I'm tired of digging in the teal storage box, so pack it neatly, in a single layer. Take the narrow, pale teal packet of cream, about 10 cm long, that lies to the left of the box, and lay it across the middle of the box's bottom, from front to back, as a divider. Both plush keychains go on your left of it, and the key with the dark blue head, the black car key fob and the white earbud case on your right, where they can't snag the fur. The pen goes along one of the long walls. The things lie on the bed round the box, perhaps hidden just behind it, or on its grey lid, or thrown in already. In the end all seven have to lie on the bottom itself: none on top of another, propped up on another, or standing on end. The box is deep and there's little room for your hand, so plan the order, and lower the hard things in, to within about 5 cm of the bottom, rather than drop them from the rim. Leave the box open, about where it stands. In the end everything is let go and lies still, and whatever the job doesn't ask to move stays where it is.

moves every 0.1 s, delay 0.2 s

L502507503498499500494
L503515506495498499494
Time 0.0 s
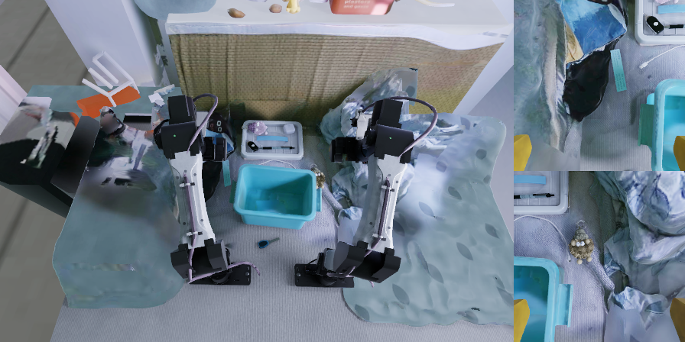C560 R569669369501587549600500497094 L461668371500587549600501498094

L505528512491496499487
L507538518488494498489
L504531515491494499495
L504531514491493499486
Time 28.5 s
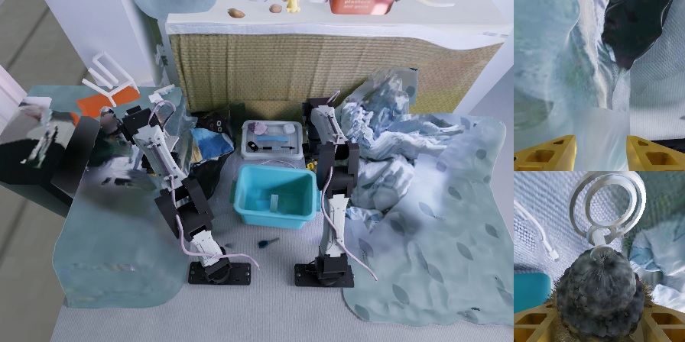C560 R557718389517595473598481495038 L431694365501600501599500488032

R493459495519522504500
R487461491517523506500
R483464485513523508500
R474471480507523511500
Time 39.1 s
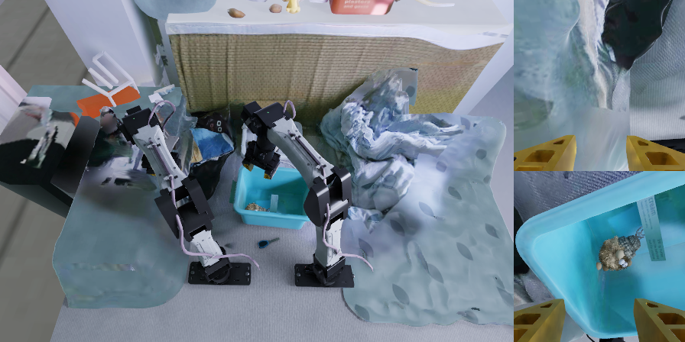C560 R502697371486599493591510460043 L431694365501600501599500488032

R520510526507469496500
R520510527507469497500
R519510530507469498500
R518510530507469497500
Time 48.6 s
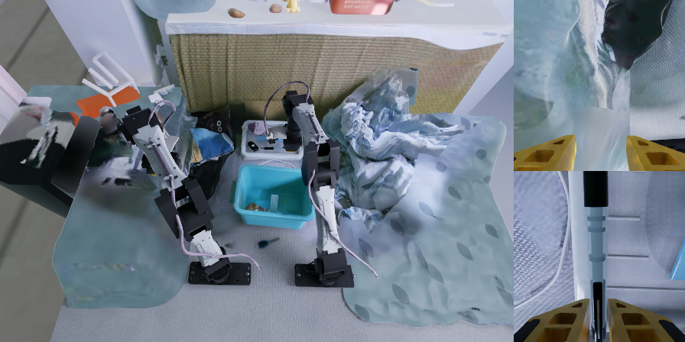C560 R533729415496600501500499600010 L431694365501600501599500488032

R496439452508503500500
R497445452508503500500
R498446451507503500500
R498445450507503500500
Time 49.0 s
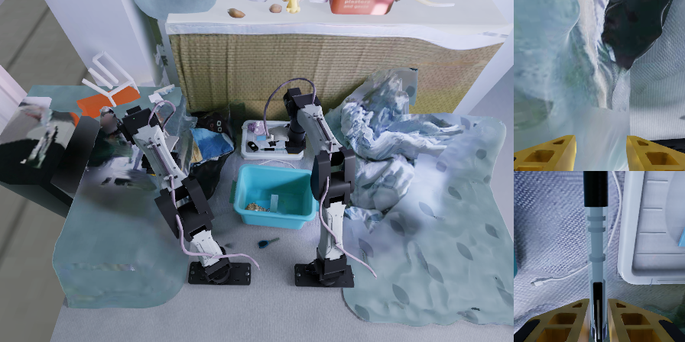C560 R532712401496600507501493600010 L431694365501600501599500488032

R499447447507504500500
R499451445507504499500
R500473449510506499500
R500496455512507499500
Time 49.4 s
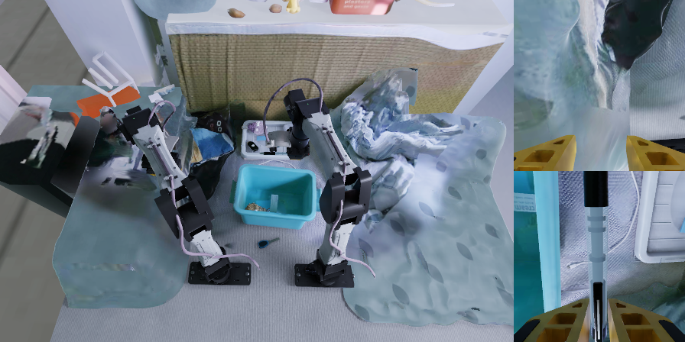C560 R531695384496599515502485599010 L431694365501600501599500488032

R502508464511507498500
R504519476511508497500
R504526487514509497500
R506528490513509497500
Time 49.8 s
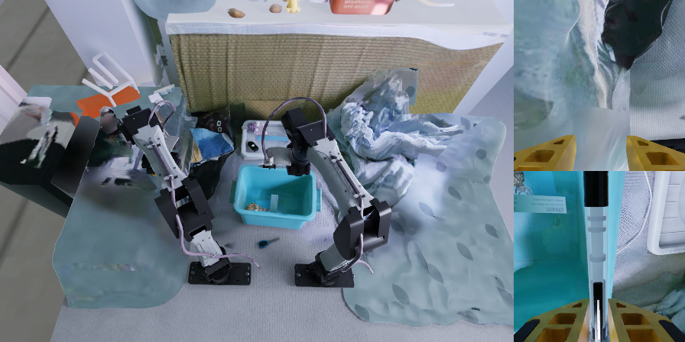C560 R530697372497596528505472596010 L431694365501600501599500488032

R507524491511508497500
R507518494510507498500
R506513496508506498500
R505509497507505499500
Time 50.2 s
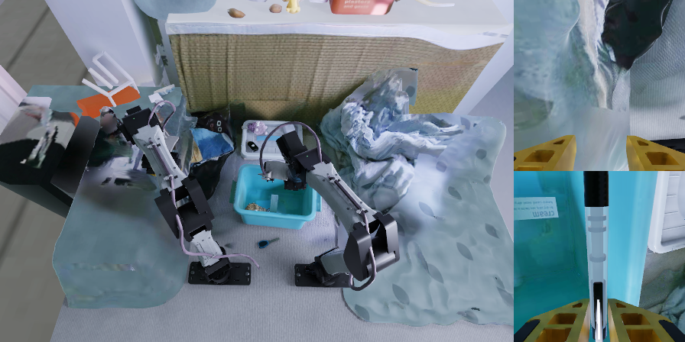C560 R530707370500592539510461592010 L431694365501600501599500488032

R504506498506504499500
R503504497505504499500
R502502497505503500500
R502502498505503500500
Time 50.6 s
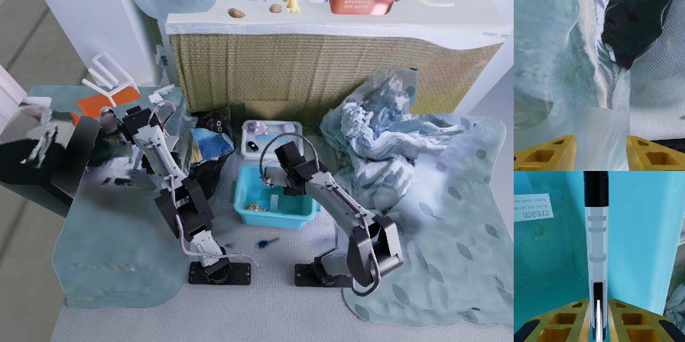C560 R531713370504590544512456589010 L431694365501600501599500488032

R503501498506503500500
R502501498505503500500
R502498497504502500500
R502496498503502500500
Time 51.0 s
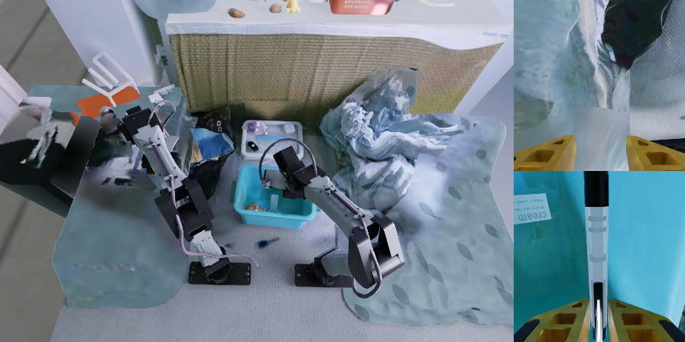C560 R531716370505588547514453587010 L431694365501600501599500488032

R502494499503501501500
R501493499503501501500
R501493498503501501500
R501494498
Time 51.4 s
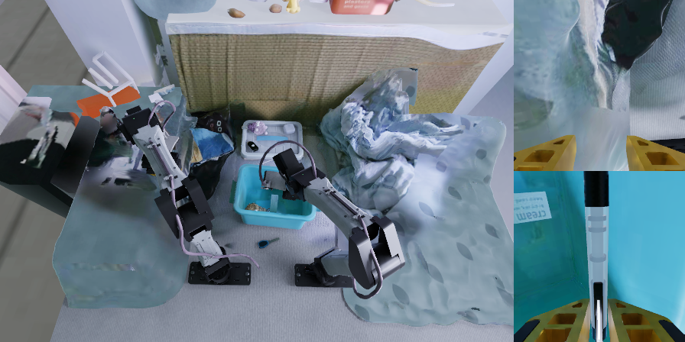C560 R531717370505588548514452587010 L431694365501600501599500488032

R501495499
R501498499
hold
hold
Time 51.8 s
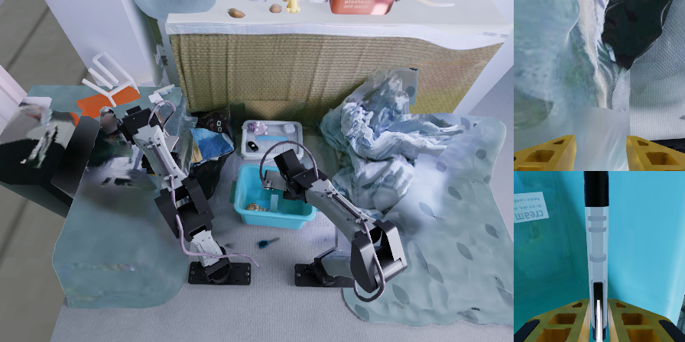C560 R531715370505587550515450585010 L431694365501600501599500488032

hold
hold
R500508501
R500516501
R501529502
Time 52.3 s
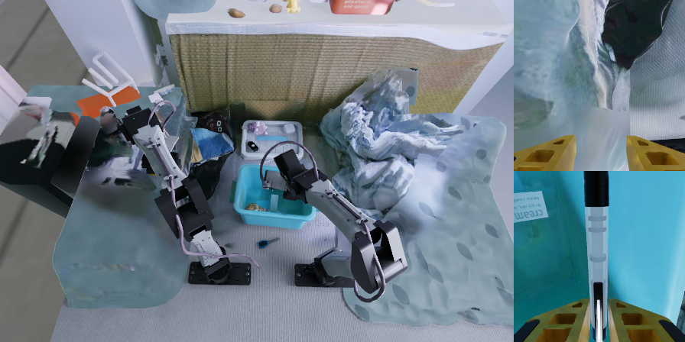C560 R531715370505586550515449585010 L431694365501600501599500488032

R501539502
R502532500497500498500
R504531498495500497500
R502528501
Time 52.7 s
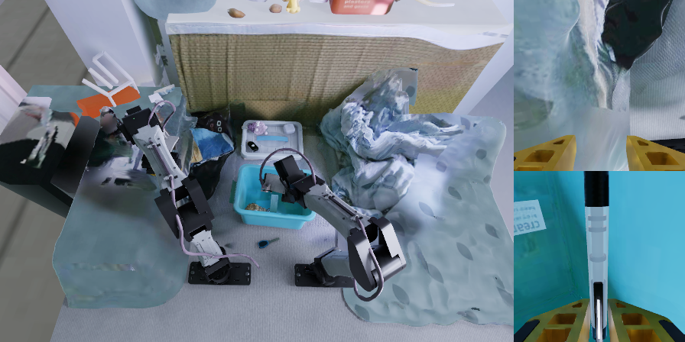C560 R531725370504586551516449584010 L431694365501600501599500488032

R502524500497500498500
R504525498497500498500
R503522500
R503522499497500498500
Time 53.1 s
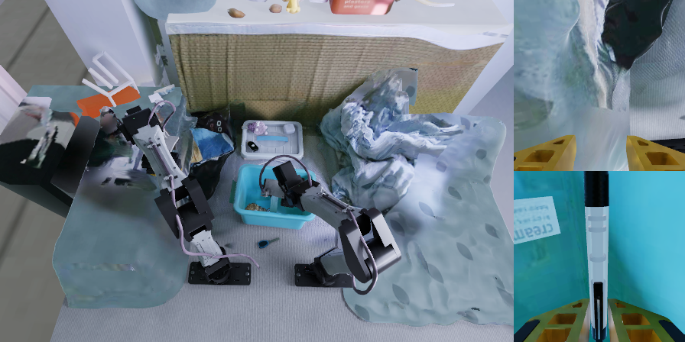C560 R531731371504586552516448584010 L431694365501600501599500488032

R504518498496500498500
R503515499
R503514500
R503515499
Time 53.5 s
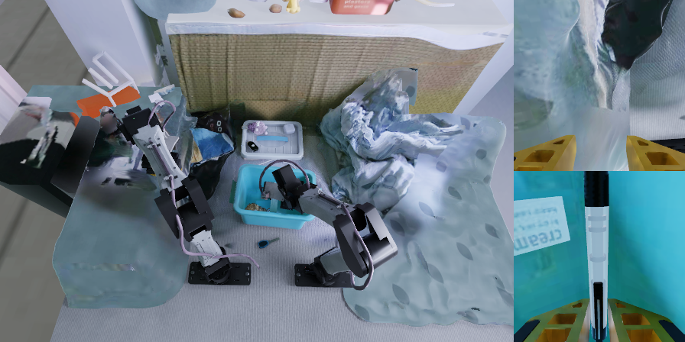C560 R531735371504586551516449584010 L431694365501600501599500488032

R503515499497500498500
R503515499
R503515499
R504513498
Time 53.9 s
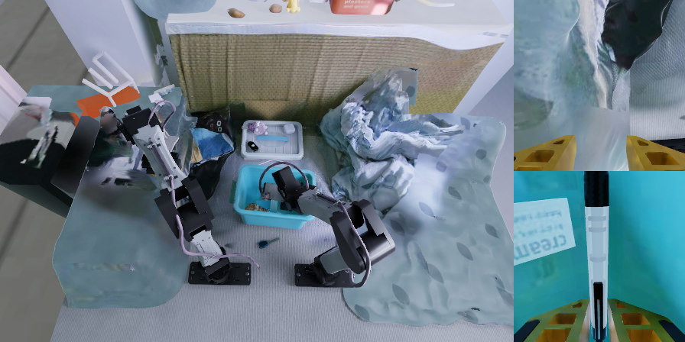C560 R530738371504586551516449584010 L431694365501600501599500488032

R503509499
R503507499
R503506500
R503506500
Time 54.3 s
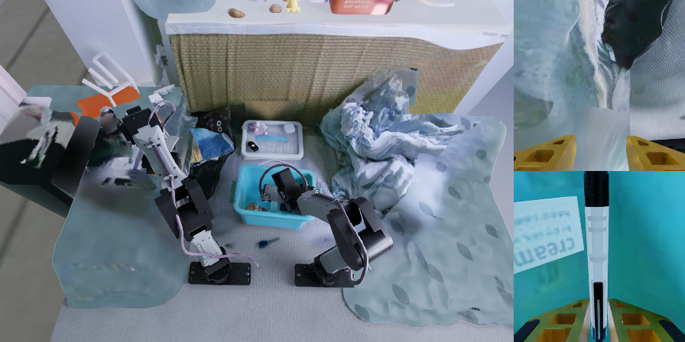C560 R531740371505586551516449585010 L431694365501600501599500488032

R503506500
R503504500
R501502500
hold
hold
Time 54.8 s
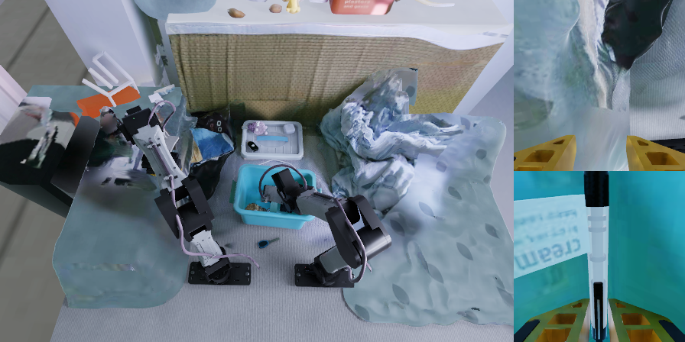C560 R531741370505587550515450585010 L431694365501600501599500488032

hold
hold
hold
R500500501501500500514
R500500501501500500507
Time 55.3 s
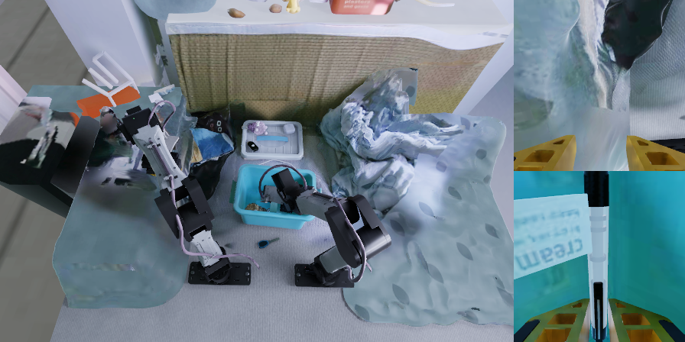C560 R531742370506587549515450586010 L431694365501600501599500488032

hold
hold
hold
hold
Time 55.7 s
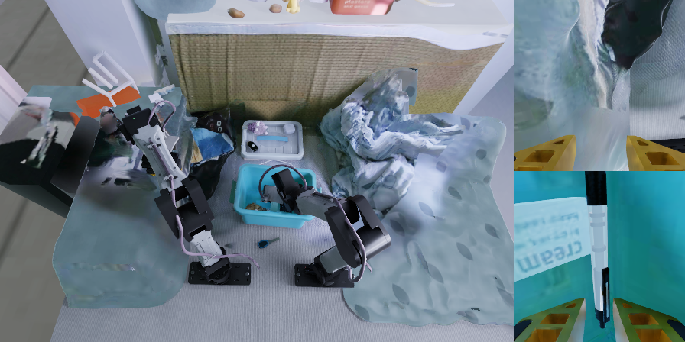C560 R531741371505586550515450585017 L431694365501600501599500488032

hold
R500491500
R500482500
R499465499
R494445505505500503500
R490431510508500505500
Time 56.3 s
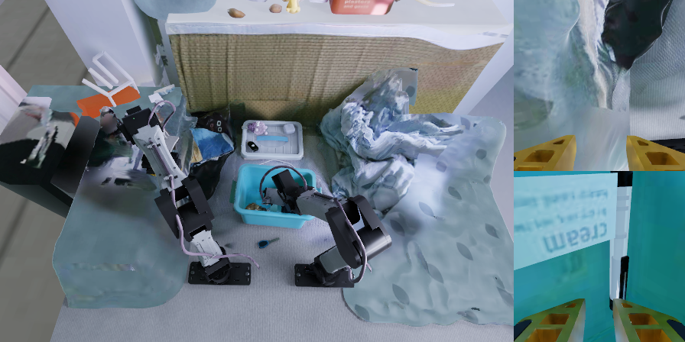C560 R533742366509589544513455589017 L431694365501600501599500488032

R490428509508500505500
R490426509507500505500
R489422511507500505500
R484428529507500505510
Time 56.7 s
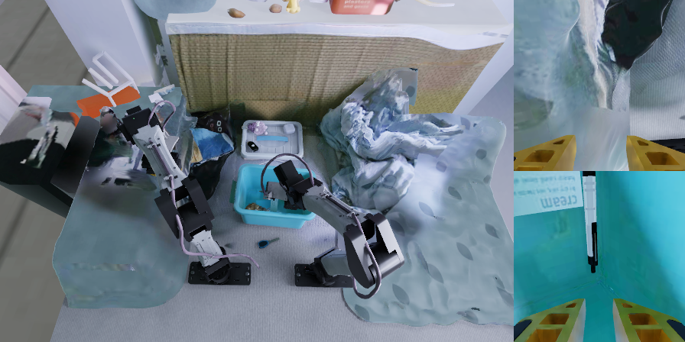C560 R534723366509589544513455588017 L431694365501600501599500488032

R480436544507500505510
R479457549505500504517
R482475545502500502512
R484483541501499502506
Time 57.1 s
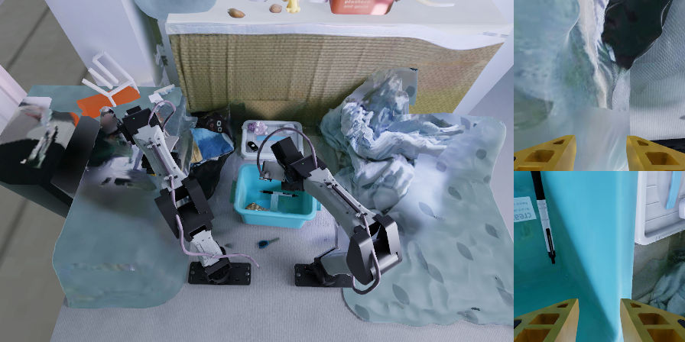C560 R529706375507587549514451586030 L431694365501600501599500488032

R488485528502499502500
R488489529502500506507
R486491534502501509507
R482494543501502511500
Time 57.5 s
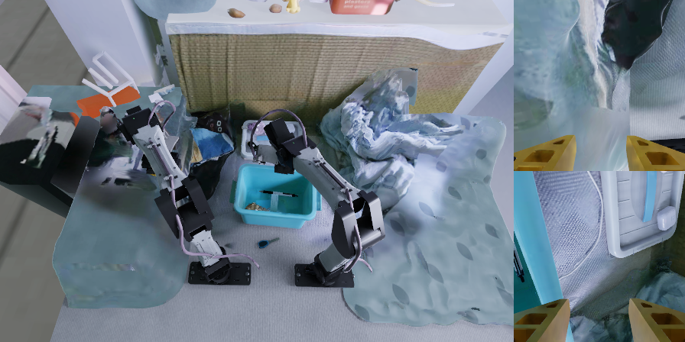C560 R525703387508587548514451586042 L431694365501600501599500488032

R484493530501501509500
R483495530501501511507
R482496535502502513507
R480500543502504515500
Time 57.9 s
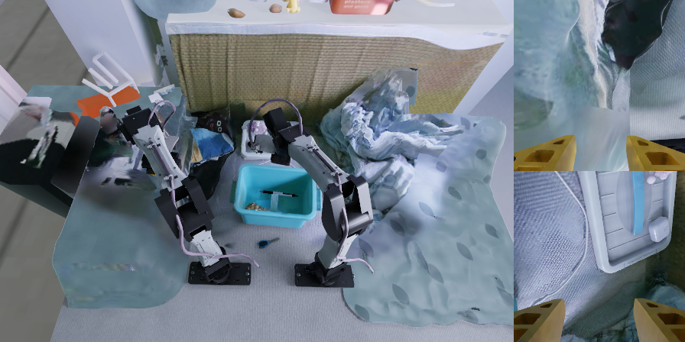C560 R522706397504588547518453587048 L431694365501600501599500488032

R484500529501503512500
R483499529501503512506
R482497534502503513506
R480500543502504515500
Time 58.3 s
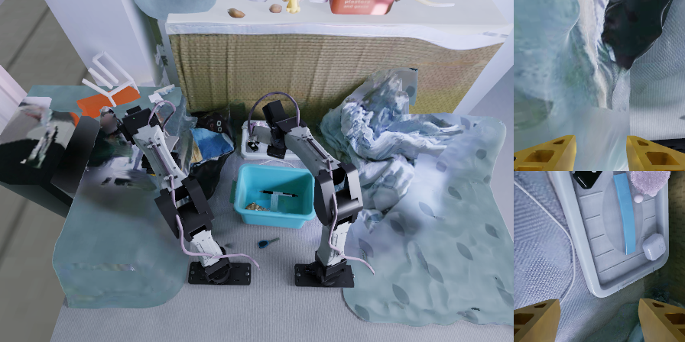C560 R518710407498589546525456586054 L431694365501600501599500488032

R485500529501503512500
R484500530501503512506
R481497535501504513506
R480498540501504514500
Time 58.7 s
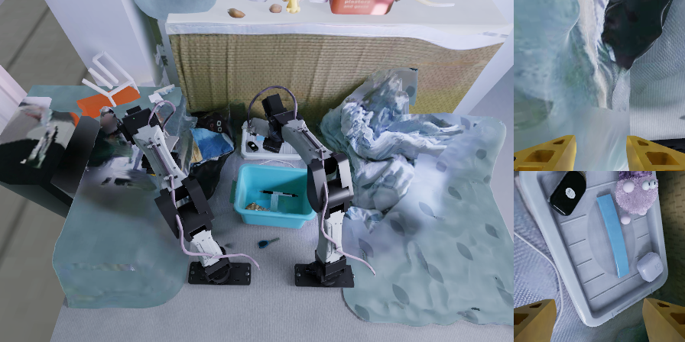C560 R515714417493589545531459586060 L431694365501600501599500488032

R485500529500503512500
R487500523500503511507
R487496521500503510507
R487494522501503510500
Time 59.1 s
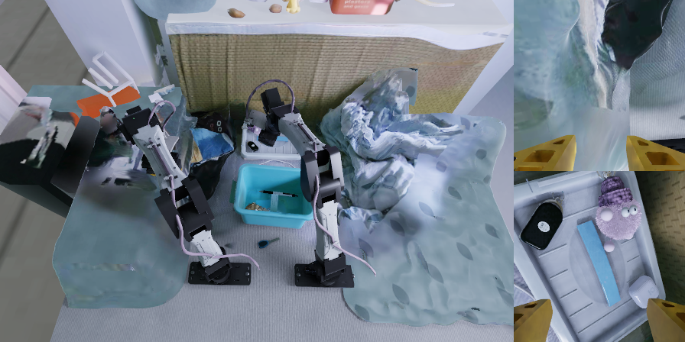C560 R511717428487588546537462584066 L431694365501600501599500488032

R488496518500502509500
R490496515500502508500
R491495513500502508500
R491494512500501507500
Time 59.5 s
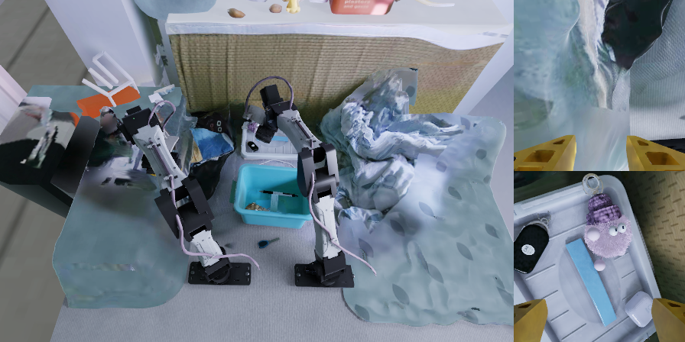C560 R509719433483587546541464584069 L431694365501600501599500488032

R492494511500501507500
R492495511500501507500
R492495510500501506500
R493494508500501506500
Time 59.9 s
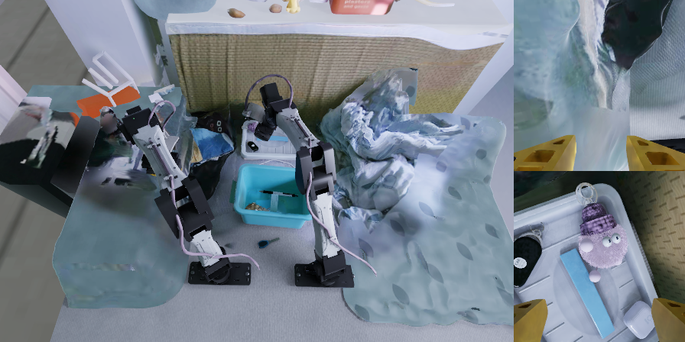C560 R508719436481587546543465583069 L431694365501600501599500488032

R494493505500501505500
R494492504500501505500
R495492504501501504500
R495493504501501504500
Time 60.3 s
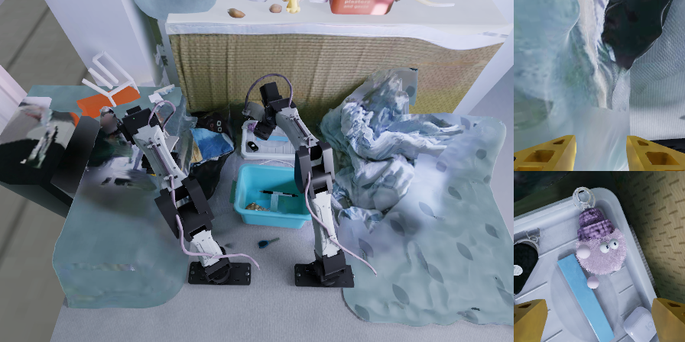C560 R507720437480587546544466583069 L431694365501600501599500488032

R495493503500501504500
R496493503500501504500
R497496501
hold
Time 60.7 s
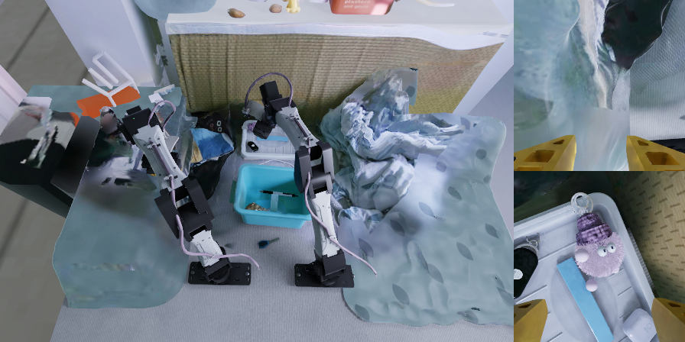C560 R506718438478586546545467583069 L431694365501600501599500488032

hold
hold
hold
R499507504500499500500
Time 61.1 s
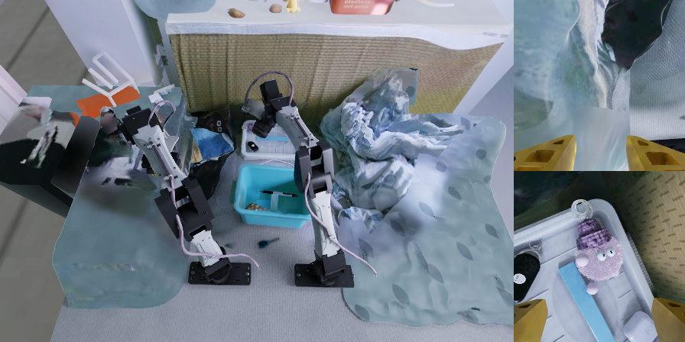C560 R506718438477586546546468583069 L431694365501600501599500488032

R498513508500498501500
R495524515500497502500
R493528519501496502500
R494521515501496502500
R493516513501496501500
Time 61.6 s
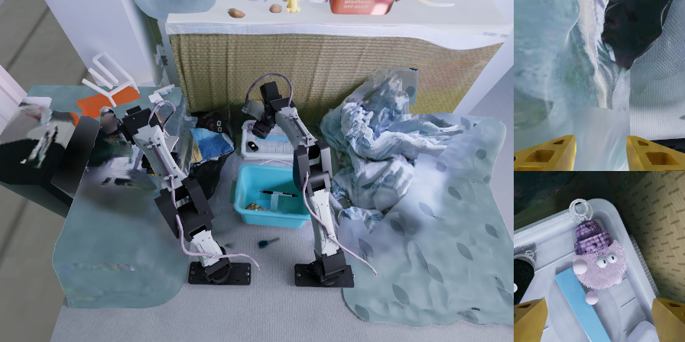C560 R505725442475586545546470583069 L431694365501600501599500488032

R491508514503497501500
R491507513503497500500
R492509510502498499500
R492509507
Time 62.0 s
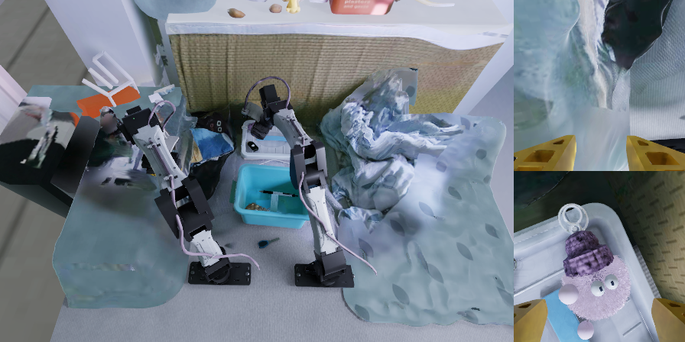C560 R503731446473585545546470584069 L431694365501600501599500488032

R495505504
R497505502
R497504501
R497507500
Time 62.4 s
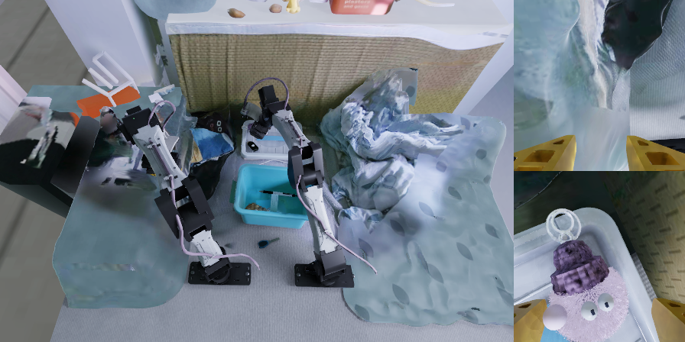C560 R502733448473585545546470584069 L431694365501600501599500488032

R498510500
R498514497
R499515495498498498500
R499512495498498498500
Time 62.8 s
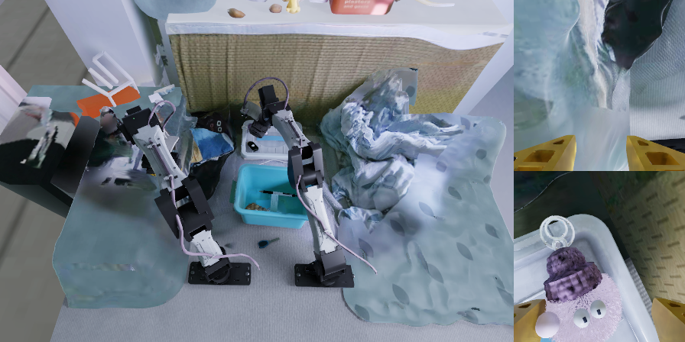C560 R502733450472584547546469583069 L431694365501600501599500488032

R499511495498498498500
R499511495498498498500
R499511495498498498500
R498511495498498498500
R499510495
R499509496
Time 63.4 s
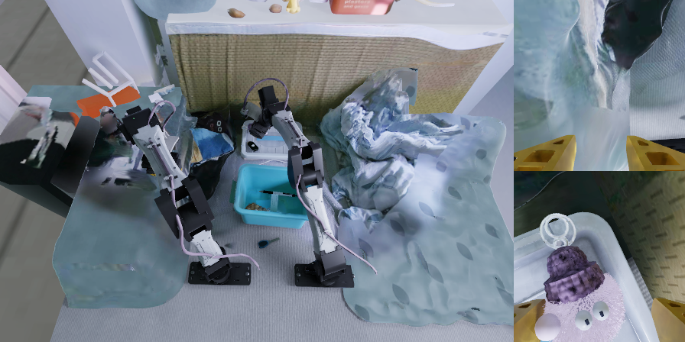C560 R502734449473584547546469583069 L431694365501600501599500488032

R499505497
R498502499
hold
R498499500
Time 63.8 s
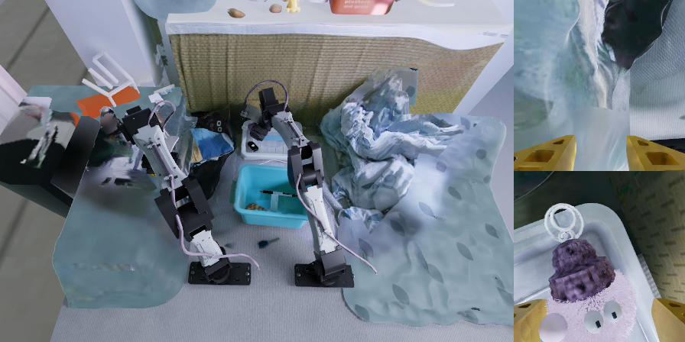C560 R502736448473585545545470584069 L431694365501600501599500488032

R498498500
R498497500
R499498500
R499498501
R500498501
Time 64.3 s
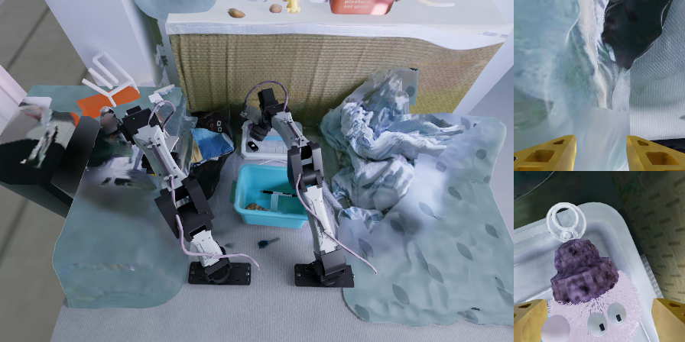C560 R502737448473585544544470584069 L431694365501600501599500488032

R501498501
R500498501
R501498501501500500495
R501498501501500500495
R500498501501500500494
R501499500500500500494
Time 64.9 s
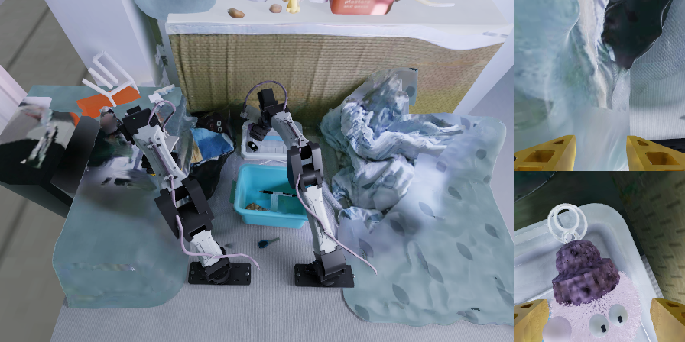C560 R502737448473585545544470584065 L431694365501600501599500488032

R500498500500500500494
R500498500500500500494
R500498500500500500494
R500499500500500500494
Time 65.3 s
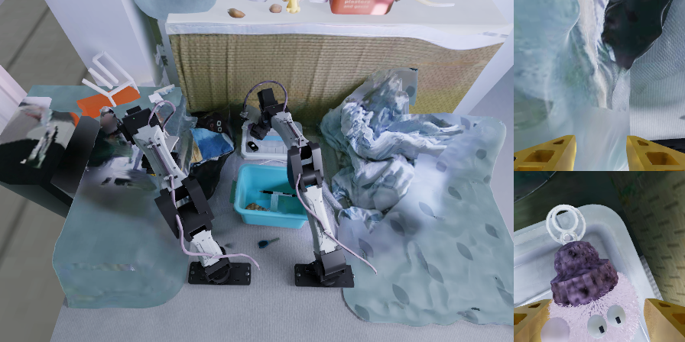C560 R502737448473585545544469584056 L431694365501600501599500488032

R500498500500500500494
R500499500500500500494
R500499500500500500494
R500499500500500500494
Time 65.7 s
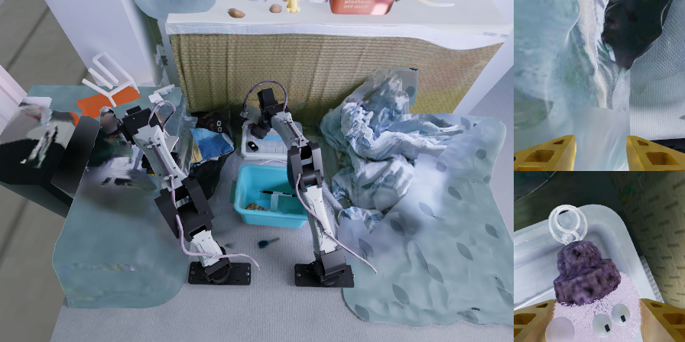C560 R502737448473585545544469584047 L431694365501600501599500488032

R500498500500500500494
R500498500501500500494
R500498501501500501494
R500498500501500500494
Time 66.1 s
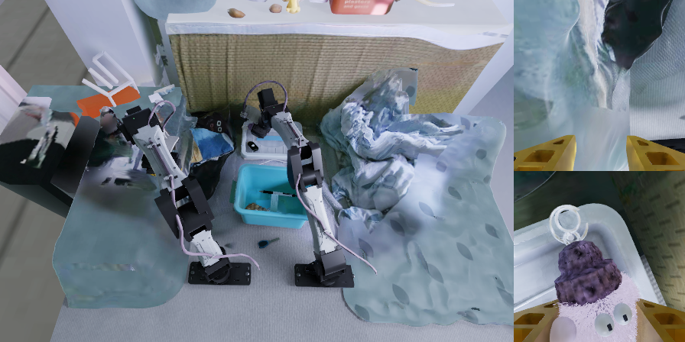C560 R502737448473585545544470584039 L431694365501600501599500488032

R500498500501500500494
R500499500500500500495
R500498500500500500495
R500497500500500500507
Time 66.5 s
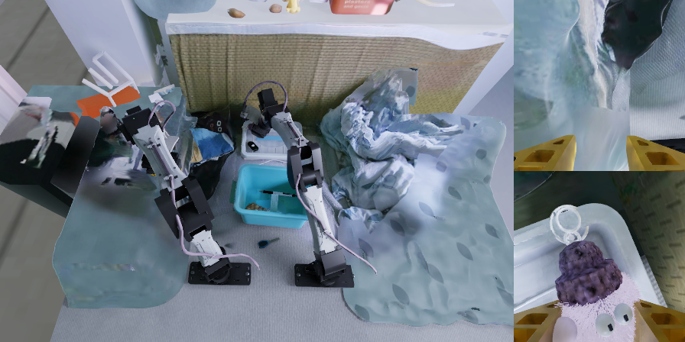C560 R502737448473585545544470584038 L431694365501600501599500488032

R500497500
R500497500
R500497500
R500497500
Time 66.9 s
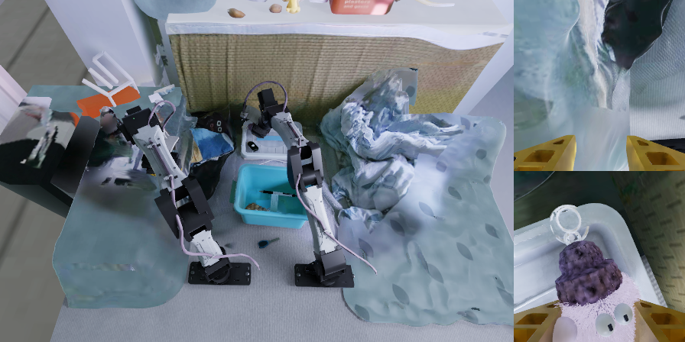C560 R502737448473585545544470584038 L431694365501600501599500488032

R500497501
R500497501
R500497502
R500497502
R499497502
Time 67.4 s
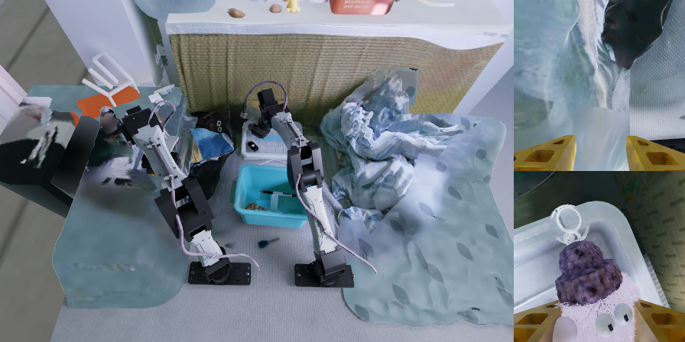C560 R502737448473586544544470585038 L431694365501600501599500488032

R500497502
R500498502
hold
hold
